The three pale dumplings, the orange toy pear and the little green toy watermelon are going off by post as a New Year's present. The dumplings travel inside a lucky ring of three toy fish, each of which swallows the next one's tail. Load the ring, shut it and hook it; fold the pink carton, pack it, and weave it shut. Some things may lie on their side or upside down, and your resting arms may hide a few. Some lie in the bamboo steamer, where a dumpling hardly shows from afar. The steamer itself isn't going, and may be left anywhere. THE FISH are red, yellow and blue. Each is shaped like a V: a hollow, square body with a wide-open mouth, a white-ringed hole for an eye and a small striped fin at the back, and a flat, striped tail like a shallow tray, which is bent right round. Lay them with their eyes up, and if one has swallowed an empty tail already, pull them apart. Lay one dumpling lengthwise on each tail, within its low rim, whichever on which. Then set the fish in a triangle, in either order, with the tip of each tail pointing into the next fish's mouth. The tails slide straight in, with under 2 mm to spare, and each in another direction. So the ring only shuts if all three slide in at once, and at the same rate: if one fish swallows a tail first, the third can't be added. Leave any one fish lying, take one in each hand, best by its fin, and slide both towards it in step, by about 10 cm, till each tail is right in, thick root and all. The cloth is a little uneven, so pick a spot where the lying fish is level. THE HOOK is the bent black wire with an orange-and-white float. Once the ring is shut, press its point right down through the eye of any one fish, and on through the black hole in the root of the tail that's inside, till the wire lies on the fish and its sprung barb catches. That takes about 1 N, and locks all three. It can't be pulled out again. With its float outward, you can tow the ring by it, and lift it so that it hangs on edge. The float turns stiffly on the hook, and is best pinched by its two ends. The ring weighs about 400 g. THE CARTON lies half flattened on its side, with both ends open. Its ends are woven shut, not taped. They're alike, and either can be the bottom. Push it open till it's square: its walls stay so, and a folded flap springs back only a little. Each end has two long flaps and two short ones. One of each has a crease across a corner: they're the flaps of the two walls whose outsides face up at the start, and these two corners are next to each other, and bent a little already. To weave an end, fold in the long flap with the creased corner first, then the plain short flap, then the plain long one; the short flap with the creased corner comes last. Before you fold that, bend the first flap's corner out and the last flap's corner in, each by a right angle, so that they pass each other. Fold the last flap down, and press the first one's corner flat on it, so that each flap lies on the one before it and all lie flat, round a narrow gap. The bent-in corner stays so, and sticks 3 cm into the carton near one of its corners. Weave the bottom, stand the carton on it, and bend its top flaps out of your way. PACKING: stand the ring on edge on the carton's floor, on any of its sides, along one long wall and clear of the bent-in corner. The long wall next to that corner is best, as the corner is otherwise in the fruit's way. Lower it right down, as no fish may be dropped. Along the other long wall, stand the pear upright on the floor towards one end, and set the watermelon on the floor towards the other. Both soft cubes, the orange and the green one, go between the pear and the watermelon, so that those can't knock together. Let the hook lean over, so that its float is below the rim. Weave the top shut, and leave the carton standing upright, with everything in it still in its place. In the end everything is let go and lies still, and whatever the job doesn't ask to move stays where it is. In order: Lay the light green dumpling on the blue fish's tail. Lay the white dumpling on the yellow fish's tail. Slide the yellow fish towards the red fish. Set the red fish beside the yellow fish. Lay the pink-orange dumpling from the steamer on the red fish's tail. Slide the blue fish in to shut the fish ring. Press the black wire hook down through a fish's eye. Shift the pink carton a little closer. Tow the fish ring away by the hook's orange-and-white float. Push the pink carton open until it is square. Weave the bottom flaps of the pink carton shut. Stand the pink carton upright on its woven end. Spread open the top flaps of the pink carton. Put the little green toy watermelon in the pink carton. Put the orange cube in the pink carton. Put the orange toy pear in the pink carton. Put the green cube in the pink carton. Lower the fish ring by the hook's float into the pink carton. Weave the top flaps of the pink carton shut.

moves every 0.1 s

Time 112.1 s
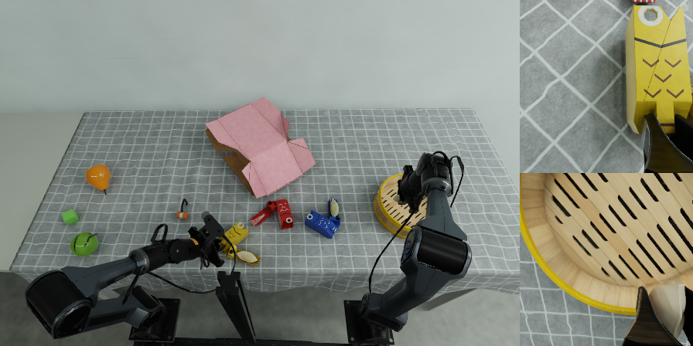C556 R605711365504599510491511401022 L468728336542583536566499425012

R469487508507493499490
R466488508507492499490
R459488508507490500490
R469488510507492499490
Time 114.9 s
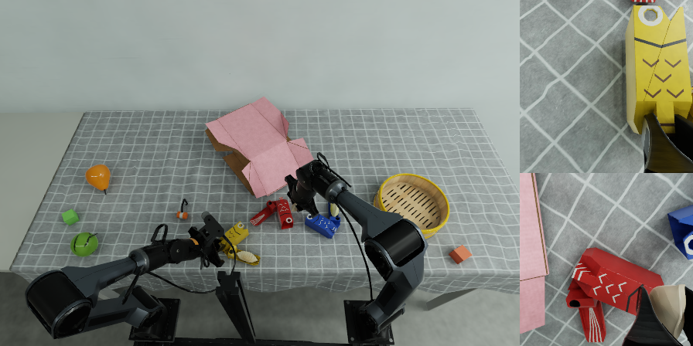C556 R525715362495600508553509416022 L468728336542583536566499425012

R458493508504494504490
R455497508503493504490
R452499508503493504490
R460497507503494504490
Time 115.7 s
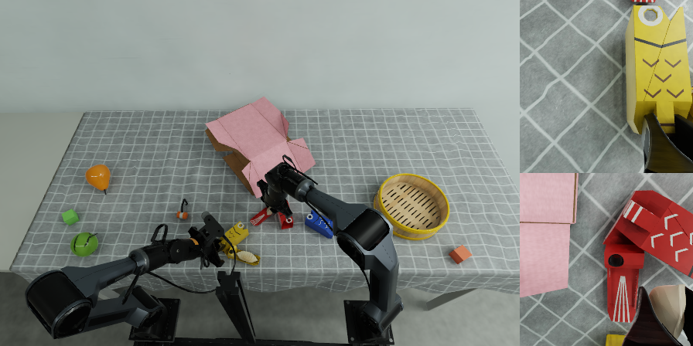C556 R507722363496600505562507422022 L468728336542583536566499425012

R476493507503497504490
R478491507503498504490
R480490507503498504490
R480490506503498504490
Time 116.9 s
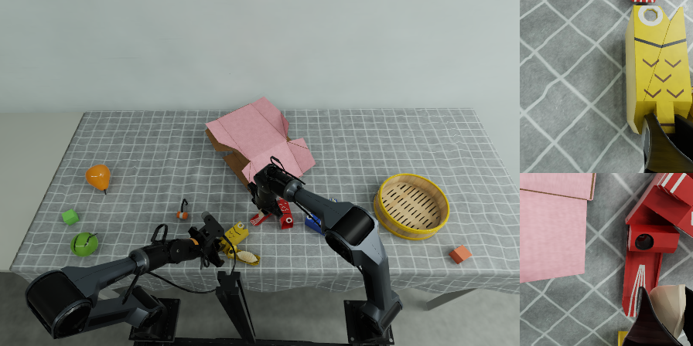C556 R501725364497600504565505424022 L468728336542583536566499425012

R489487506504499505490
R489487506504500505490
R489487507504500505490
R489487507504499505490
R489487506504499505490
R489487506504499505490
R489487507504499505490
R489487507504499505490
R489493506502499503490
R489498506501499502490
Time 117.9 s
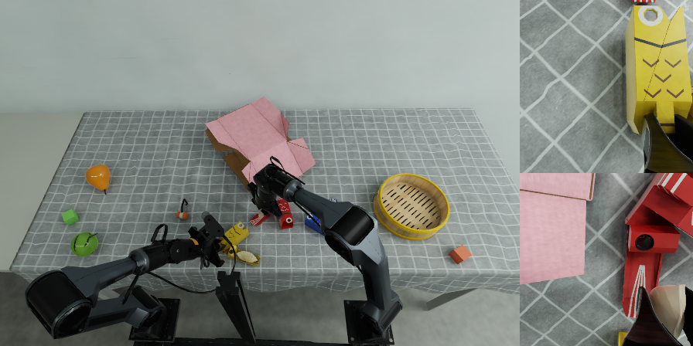C556 R501726364498600503565503424022 L468728336542583536566499425012

R489500506500499501490
R489496506
R488494506501499503490
R488494506502499503490
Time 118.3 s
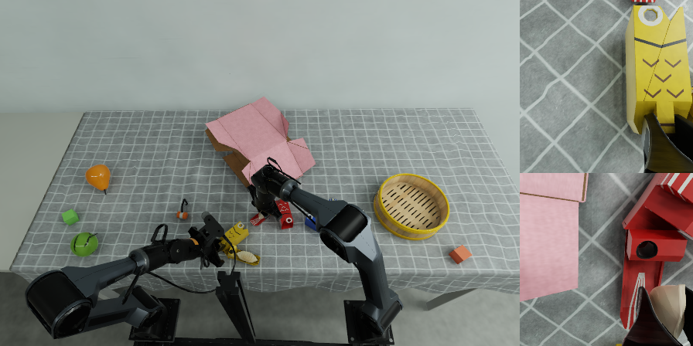C556 R501729363501600500565499424022 L468728336542583536566499425012

R488495506501499503490
R488496506501499502490
R488496506
R489493505501499503490
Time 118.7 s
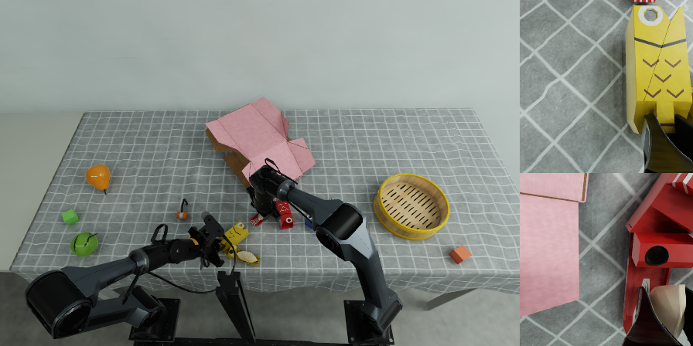C556 R501732364503600498565496424022 L468728336542583536566499425012

R490490504502499503490
R490488505502499503490
R490487505502499504490
R490487505502499504490
R490488505502500503490
R490488504502499503490
R491488504502499503490
R491487504502499504490
R491487505502499504490
R491487505502499503490
R490487504502499503490
R490487504502499503490
R491487504502499504490
R488488506504499505490
R486489508505499506490
R485490509505499507490
R484491511506499507490
R485493510506499507490
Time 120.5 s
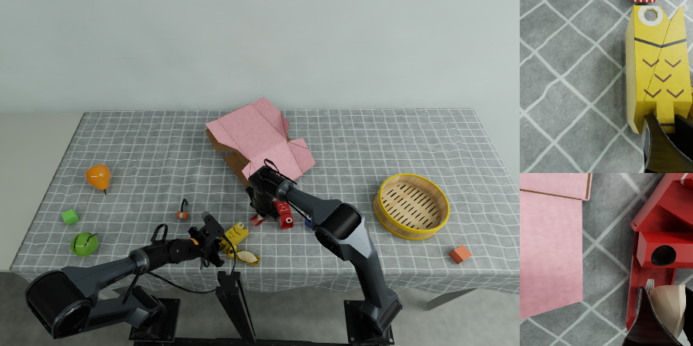C556 R500732364502600498565497424022 L468728336542583536566499425012

R486494508505499506490
R487494507504499505490
R488492506504499505490
R489491507504499505490
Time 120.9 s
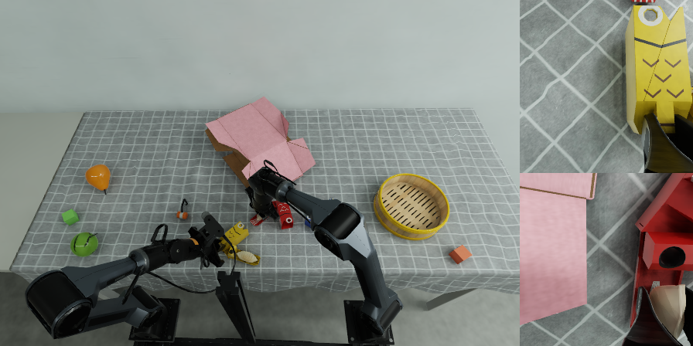C556 R499733364502600499565498424022 L468728336542583536566499425012

R489490507504499505490
R489490507504499505490
R489490507504499505490
R489490507504499505490
R489490507504499505490
R489490507504499505490
R490490506503499505490
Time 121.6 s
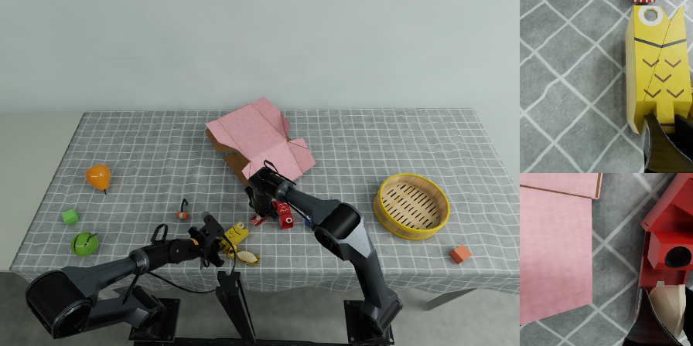C556 R499733365501600500565500424022 L468728336542583536566499425012

R491491505503499504490
R493492503502499503490
R495493502
R495493502
R496493502
R496493502
R496493502
R496493502
R496493502
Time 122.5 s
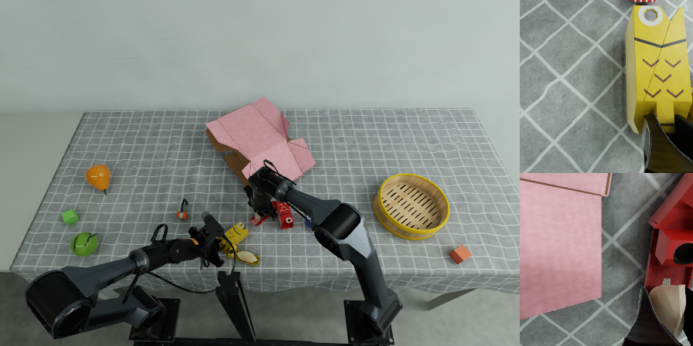C556 R498733366499600501566502425022 L468728336542583536566499425012

R496494502
R497496501
R498497501
R498497500
R498497500
R498498500
R498498500
R498498501
R498498500
R499498500
R499498500
R498498500
R499498500
R501500498
R502502497
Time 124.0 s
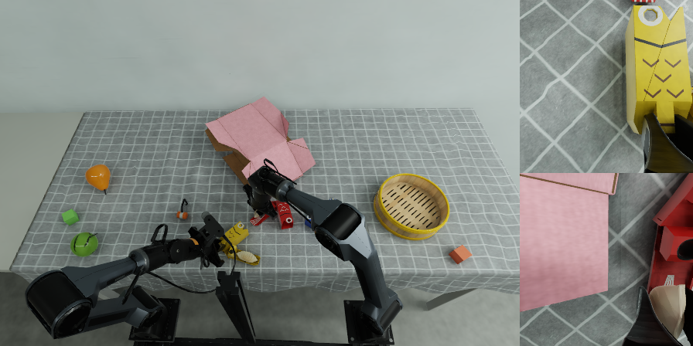C556 R497732366498600503566504425022 L468728336542583536566499425012

R503503496
R504505495
R505506494
R504505495
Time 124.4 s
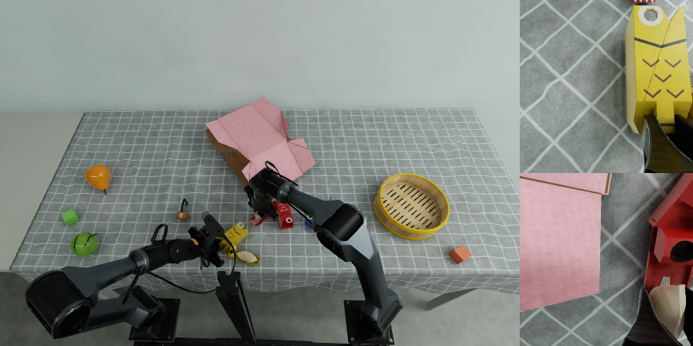C556 R498733365497600503566504425022 L468728336542583536566499425012

R503506496
R502507497
R502505497
R501504497
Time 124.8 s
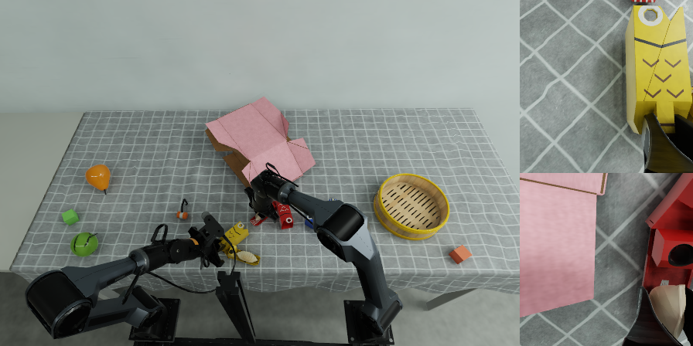C556 R498734365497600503566504425022 L468728336542583536566499425012

R501503497
R501502497
R501502497
R502503497
R502503497
R501503497
R501502497
R502502497
R502503497
R501502497
R501503497
R502504496
R503505496
R503505496
R503504496
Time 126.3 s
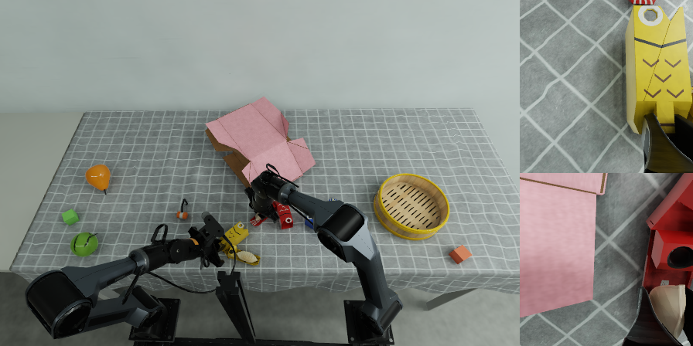C556 R498734365497600504566505425022 L468728336542583536566499425012

R503503496
R503503496
R503503496499500499514
R503503496499500499514
R503504496499500499512
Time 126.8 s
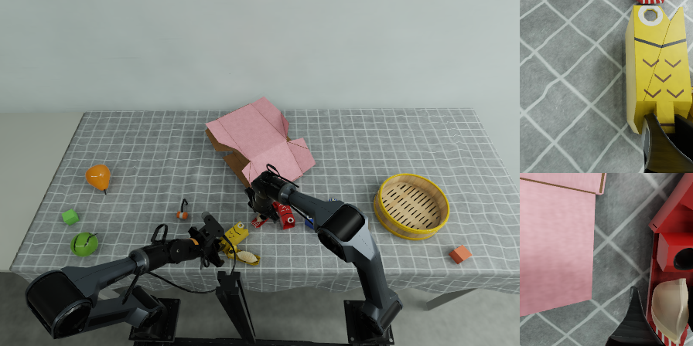C556 R498734365497600504566505425034 L468728336542583536566499425012

R503504496
R502503497
R502503497
R502503497
R502485497500501500500
R502469497502501502500
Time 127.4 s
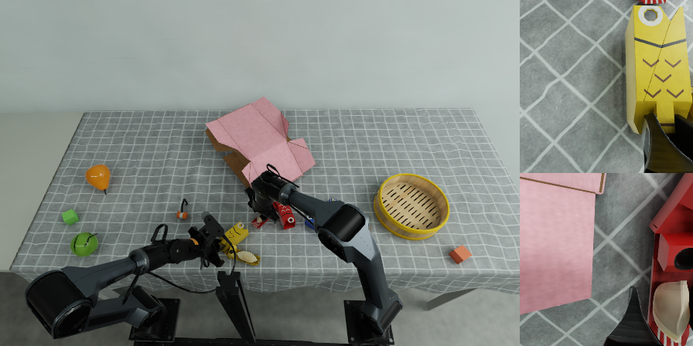C556 R498733365496600505566506425035 L468728336542583536566499425012

R507458495504497503500
R512454494506493503500
R522468491507486501500
R532485487508480498500
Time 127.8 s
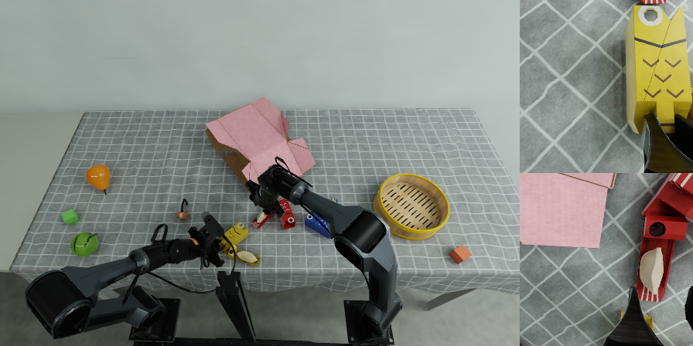C556 R501718362490599511572515433035 L468728336542583536566499425012

R538496487509477496500
R539498490510477497500
R538496492511476497500
R537496492511476498500
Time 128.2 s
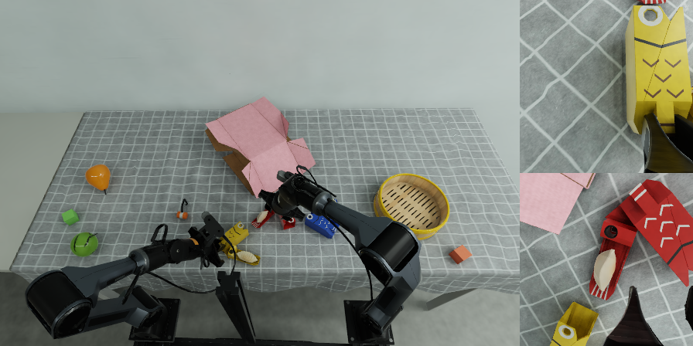C556 R513716357488598518587519455035 L468728336542583536566499425012

R537496492511476497500
R536497491511476497500
R536497490511476498500
R535497490511476498500
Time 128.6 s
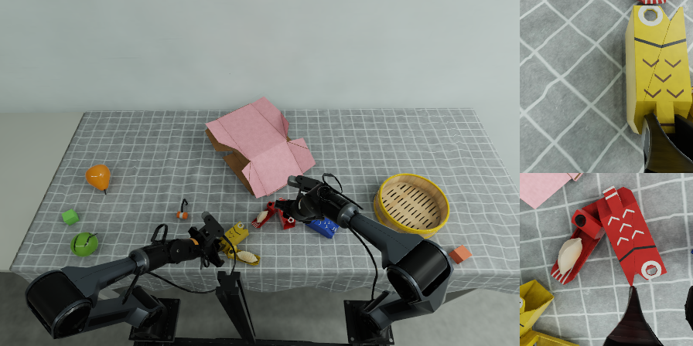C556 R524714354485595526596520483035 L468728336542583536566499425012

R533498490510477499500
R531499491509477499500
R529500492509478499500
R527501493509479498500
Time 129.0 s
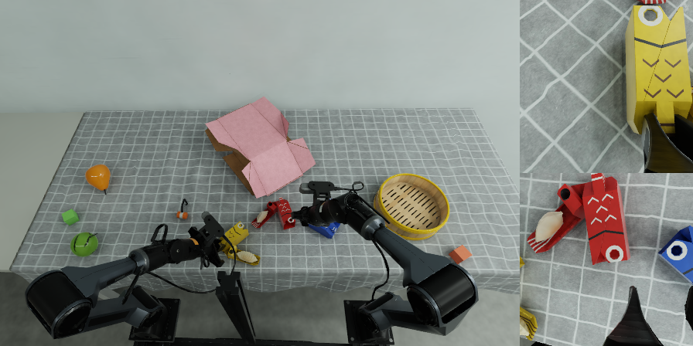C556 R534713350478592531597520510035 L468728336542583536566499425012

R524502494508481499500
R523503495508482499500
R521504495507482499500
R520505495507483499500
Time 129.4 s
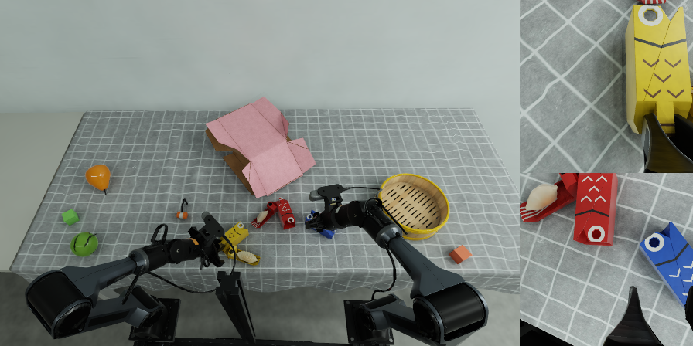C556 R542713348472590534593517532035 L468728336542583536566499425012

R519505496507483499500
R519505495507484499500
R519506495507484499500
R518507494506483500500
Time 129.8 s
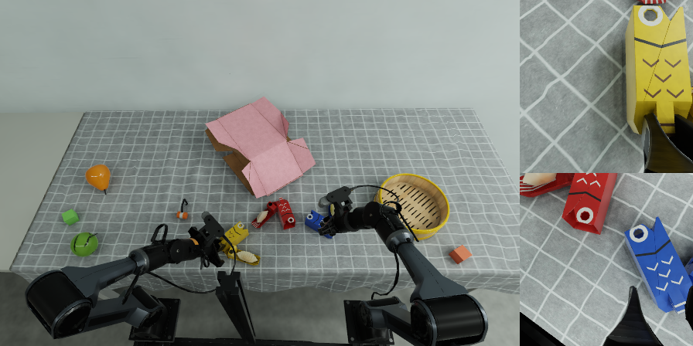C556 R548714348467587536586512550035 L468728336542583536566499425012

R518507493505482500500
R518507492505482500500
R517507492505483500500
R515508492504484500500
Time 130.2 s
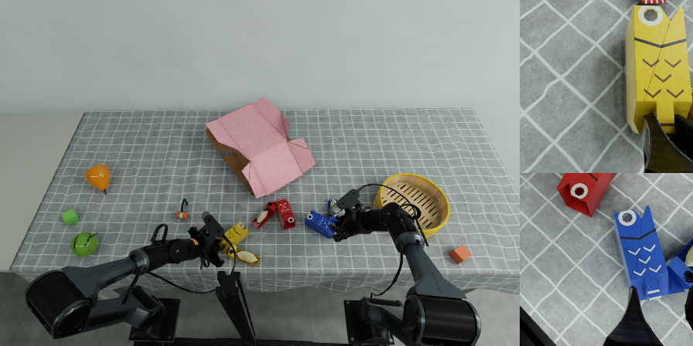C556 R555715347462584538575505565035 L468728336542583536566499425012

R511508492502486500500
R509508493501489501500
R507507493500491501500
R506507493500492502500
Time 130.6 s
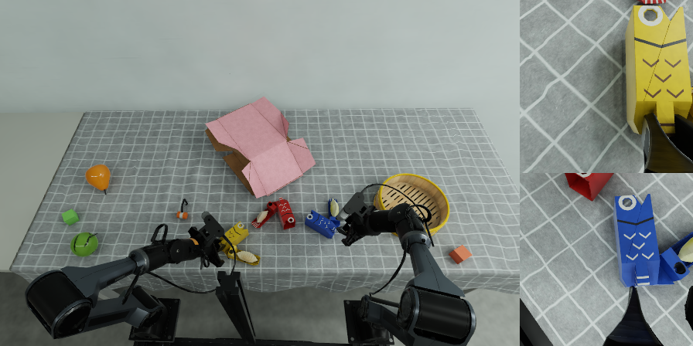C556 R559716346459583537567500574035 L468728336542583536566499425012

R505507493500492502500
R505506493500492502500
R504506494499493502500
R501505494498496502500
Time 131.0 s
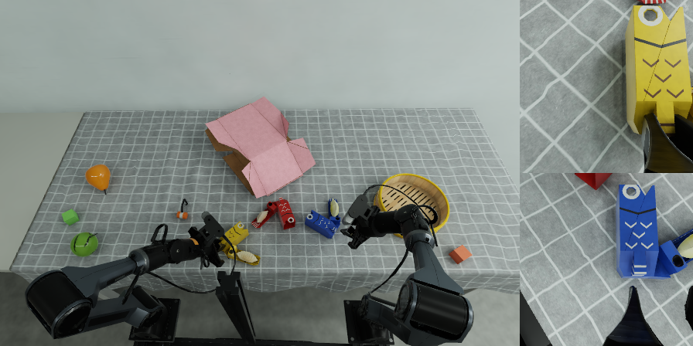C556 R562716346456583536560497580035 L468728336542583536566499425012

R499504495498498502500
R498503496497500503500
R497503496497500503500
R497503496497500503500
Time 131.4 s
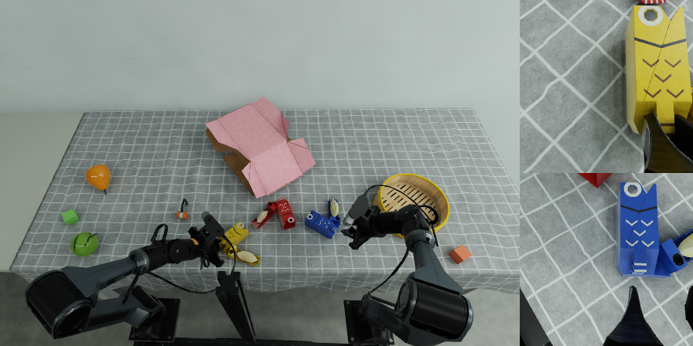C556 R562717345456582536560497580035 L468728336542583536566499425012

R497503496497500503500
R497503496497500502500
R497503496497500502500
R497503496497500503500
R497503496497500502500
R497503496497500502500
R497503496497500502500
R498503496497500502500
R491513501497499502493
R486520505497498502493
R483524507497498502495
R485522507498498502500
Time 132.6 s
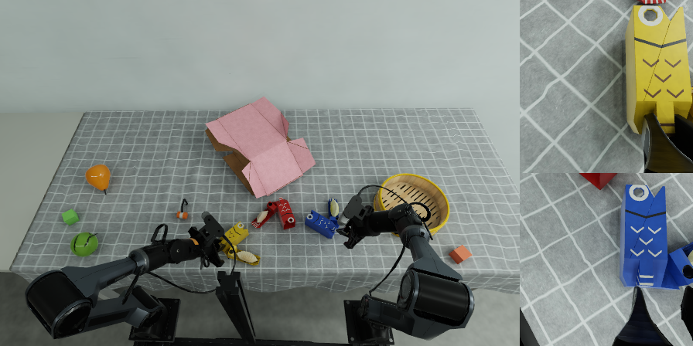C556 R558721348455582534558498582028 L468728336542583536566499425012

R490516504
R492514501
R493514500
R493514500
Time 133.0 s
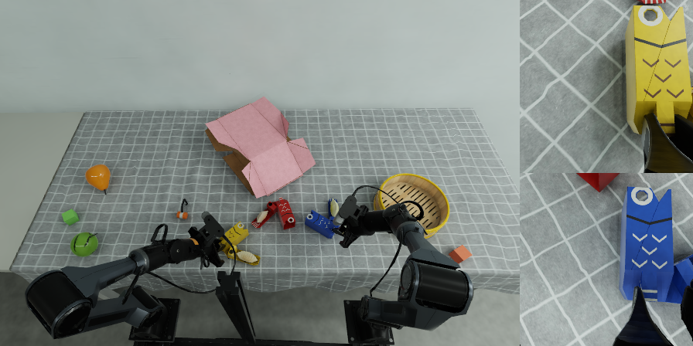C556 R556724350454582534557498582028 L468728336542583536566499425012

R493513500
R493512499
R494511498
R495511498497501501500
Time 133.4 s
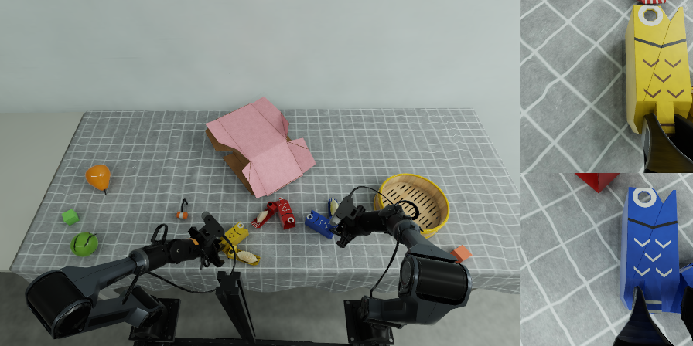C556 R555727351454582534557498582028 L468728336542583536566499425012

R496509497497501501500
R497508497
R498507496497500501494
R498507495497500501494
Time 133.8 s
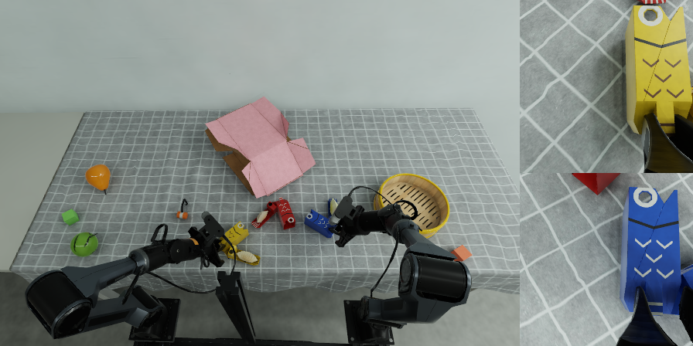C556 R554727351454582534557498582025 L468728336542583536566499425012

R498507495497500501491
R499507495497500501493
R499507495497500501494
R499506495497501501500
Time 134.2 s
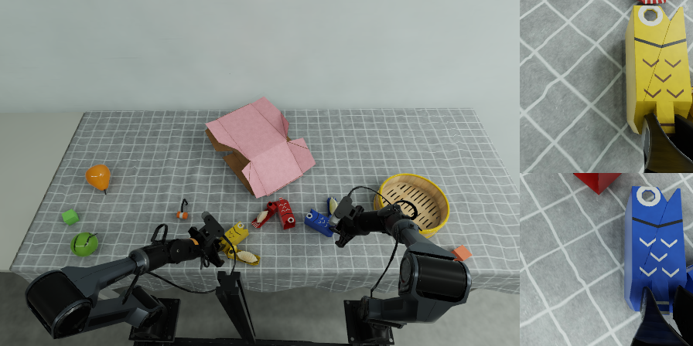C556 R554727351454582534557498582016 L468728336542583536566499425012

R499506495497501501500
R499506496497501501500
R499506496497501501500
R499506495497501501500
R499506495497501501495
R499506496497501501495
R499506496497501501500
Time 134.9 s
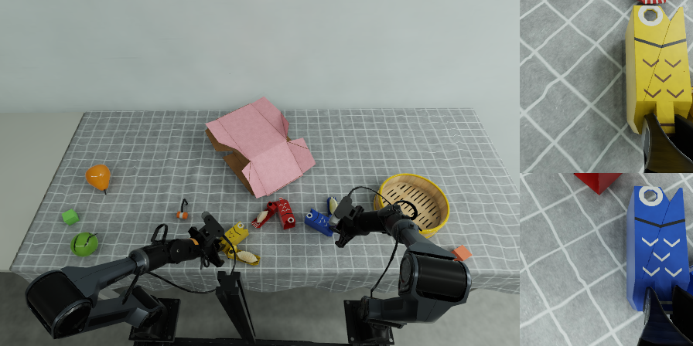C556 R554727351453582534557498582012 L468728336542583536566499425012

R499506496497501500500
R499506496497501500489
R500506496497501501489
R500506496497500500489
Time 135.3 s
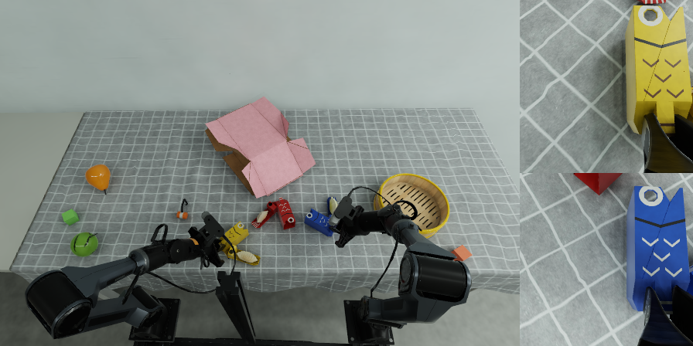C556 R554727351453582534557498582012 L468728336542583536566499425012

R500506496
R499506496
R500506496
R500506496
R500506496
R500506496
R499506496
R499506496
R500505496
R500505496
R499505496
R499505496
R500505496
R500505496
R500505496
R499506496498500501514
R500507496498500501505
R500507496
R499505497
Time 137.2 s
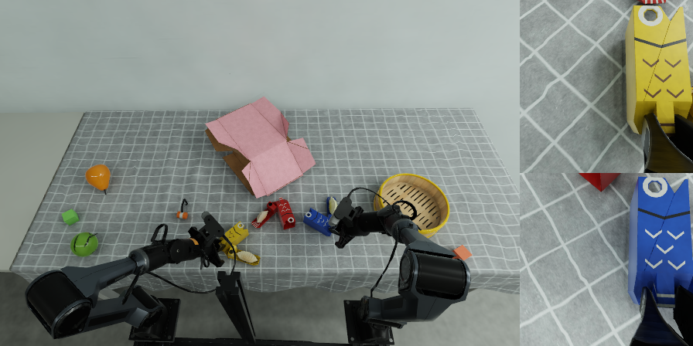C556 R554728351453582533557499582017 L468728336542583536566499425012

R499504498
R499504497
R499504497
R499504497
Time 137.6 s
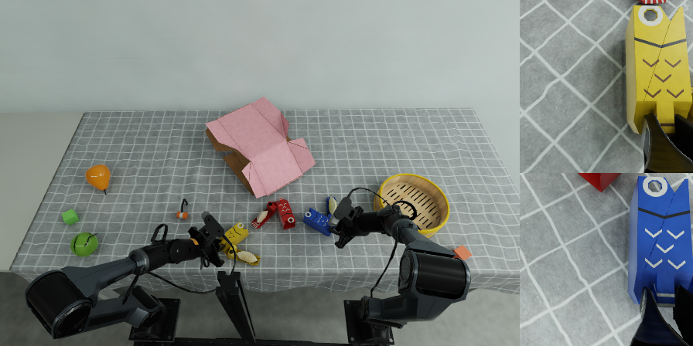C556 R554728351453582533557499582017 L468728336542583536566499425012

R500504497498501500495
R500504497498501500495
R499503497498501500495
R499503497
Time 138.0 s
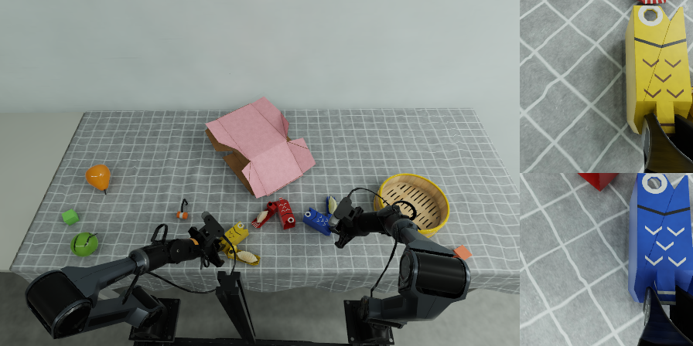C556 R554729351453582533557500582012 L468728336542583536566499425012

R500503497499500500489
R500502497499500500489
R500502497499500500490
R500503497
R500503497
R502494495
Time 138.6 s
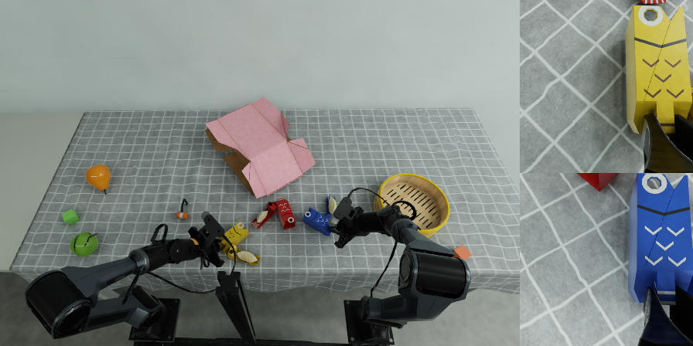C556 R554729351453582533558500582012 L468728336542583536566499425012

R503486492
R502483483499498500490
R500480477500496501490
R495484468501493501490
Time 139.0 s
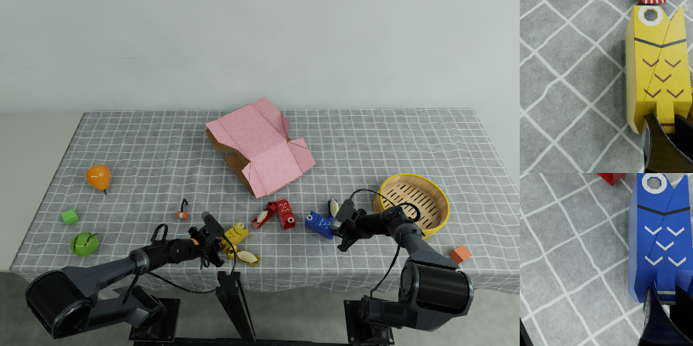C556 R555725346454583531555500583012 L468728336542583536566499425012

R491490461500492501490
R488494458500490501490 L500497500
R486496458500490501490 L501493500
R481496462500489501490 L502493499499499501490
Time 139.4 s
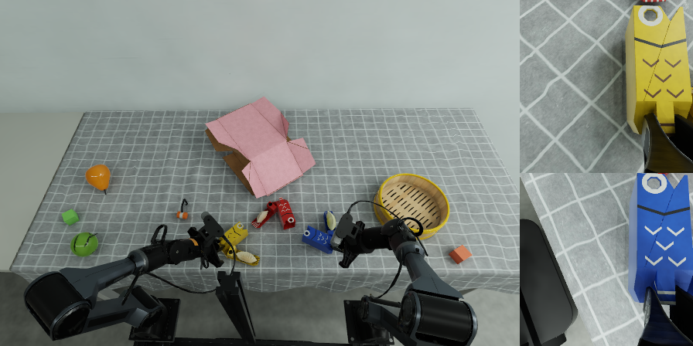C556 R552724333452584526547500588012 L467728336541584536567499425012

R476496466500488501490 L504493500
R472496471500489501490 L507494500499498501490
R470496475500490501490 L508495499499497500490
R470496480500491501490 L508495499499496500490
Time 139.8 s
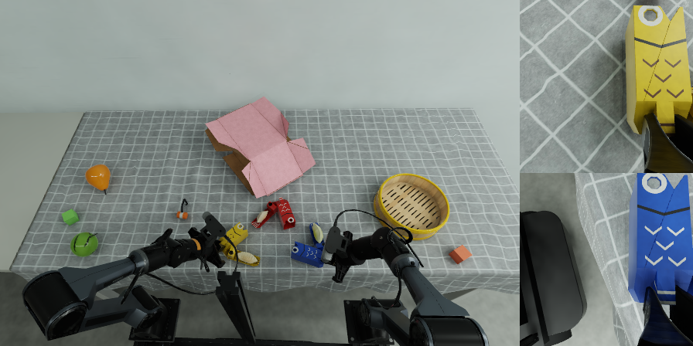C556 R542724323449584518534501594012 L468727335538585535568500427012

R473496486501492501490 L507496500500497500490
R479496492502495501490 L507496501
R482496495502496501490 L507496501500498500490
R484497496501497501490 L507496500
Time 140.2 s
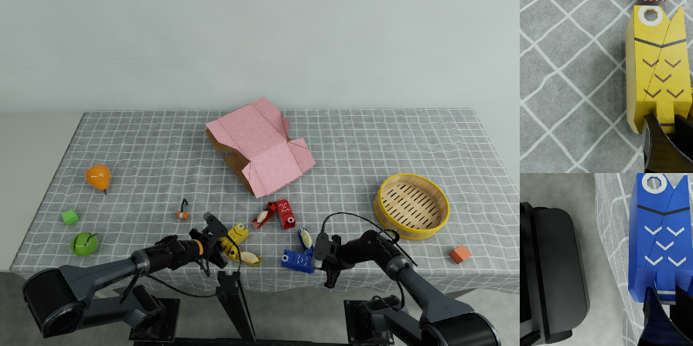C556 R536724320448584514526500597012 L468727335536586536570500429012

R485497497 L507497500499498500490
R487497499501499502490 L506497500
R489497500 L506497501
R490499502 L505498501
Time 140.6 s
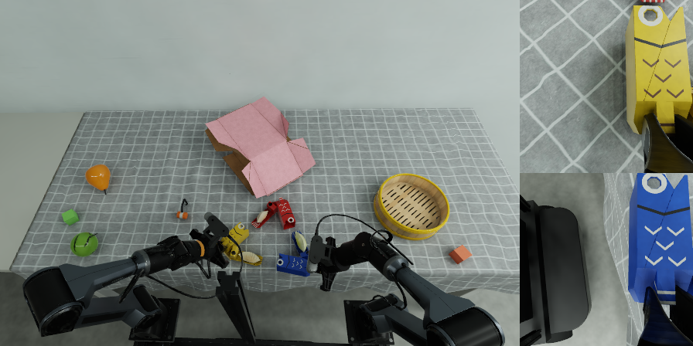C556 R533725318448585512523500597012 L469726334535586536572500430012

R490501503 L505499501
R491502503 L505499501
R493501503 L505499502
R495500502 L504499502
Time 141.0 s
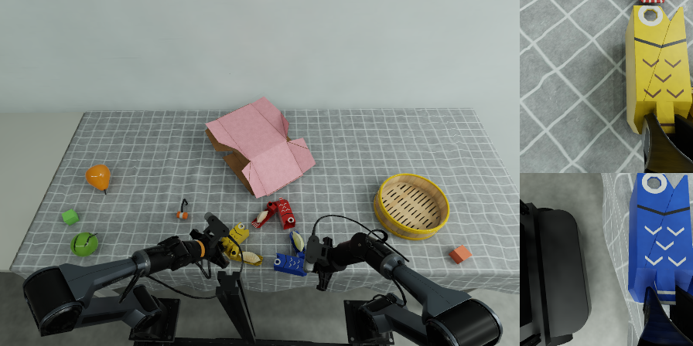C556 R531726319448584512524501597012 L469726334535586537572500430012

R496498502 L504499502
R496497501 L504499502
R497497501 L504499502
R497497501 L504499502
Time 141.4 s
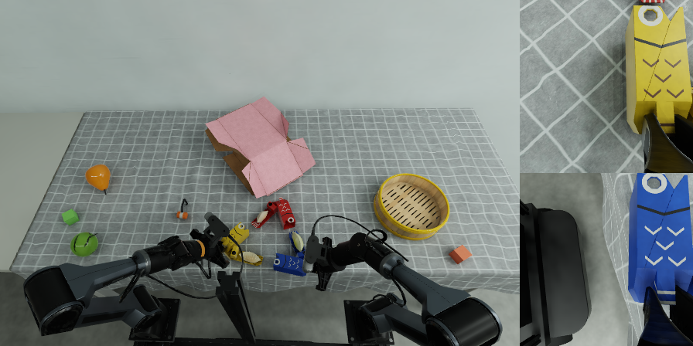C556 R530726319448584512524501597012 L469726334535586536572500430012

R497497501 L504498502
R497497501 L504498501
R497497501 L504499501
R497497502 L503499501
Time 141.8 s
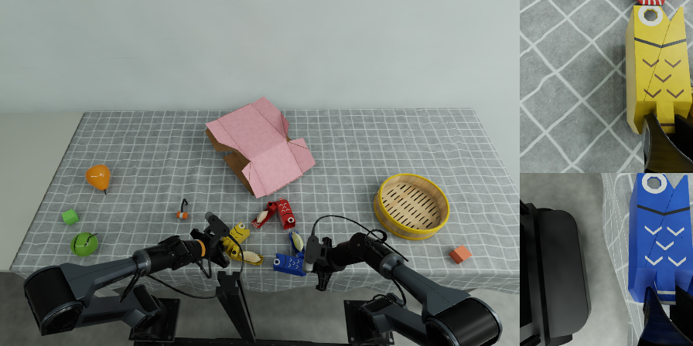C556 R530726319448584512524501597012 L470726334535586537572500430012

R497497502 L503499501
R498498501 L503499501
R498498501 L503500501
R498498501 L503500501
R498498501 L503499501
R499498501 L503499501
R499498501 L503499501
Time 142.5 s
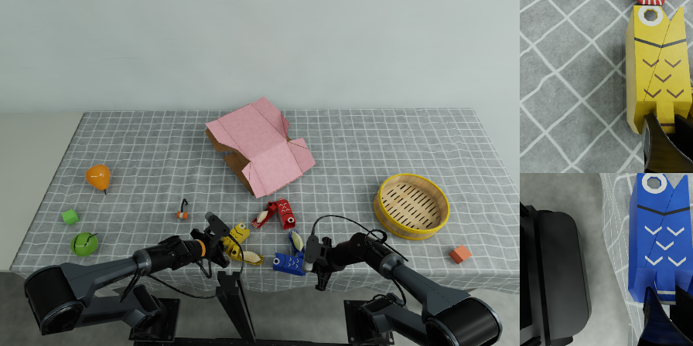C556 R530726319447584513524501597012 L470726334535586537572500430012

R499498501 L503499501
R499498501 L503499501
R499498501 L503499501
R499498501 L503499501
R499498501 L502499500
R499498501
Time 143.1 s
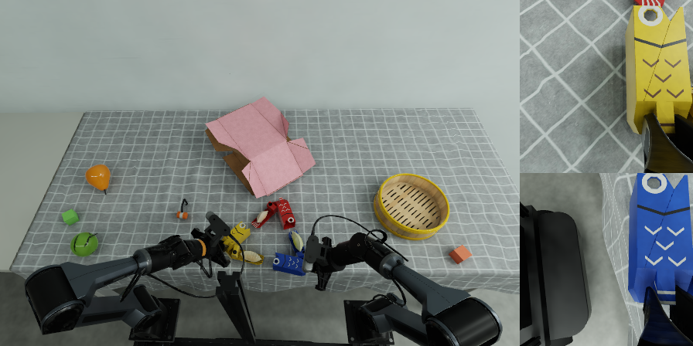C556 R530726319447584513524501597012 L470726335536586537571500430012

R499498501
R499498501
R499498501 L503501501499499501490
R499498501 L505501503
R499498501 L506501504
L506501504499500501490
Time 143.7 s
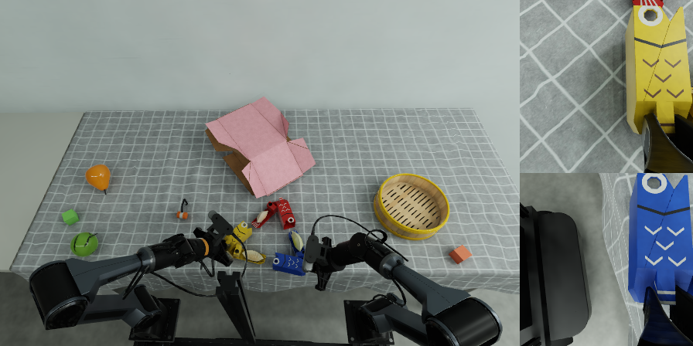C556 R530726319447584513524501597012 L472726335535587536572500430012

R498500504500499499490 L506502504
R497501506500499498490 L506502504499500502490
R496502508500499497490 L506502504
R495502510500500496490 L506502504499500501490
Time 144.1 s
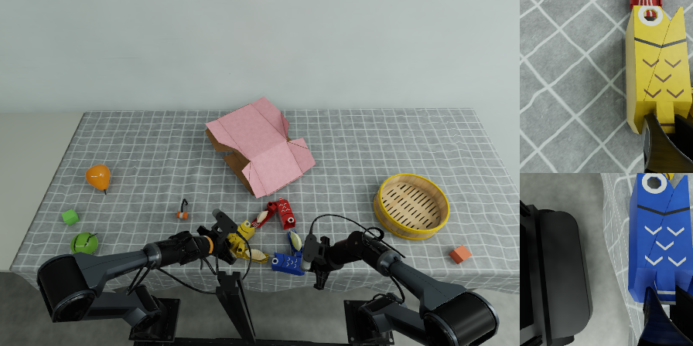C556 R529727320448585511524502597012 L474727337533588535572501430012

R497501508501500497490 L504501503
R499500506 L502501501
R500499504
R500499503
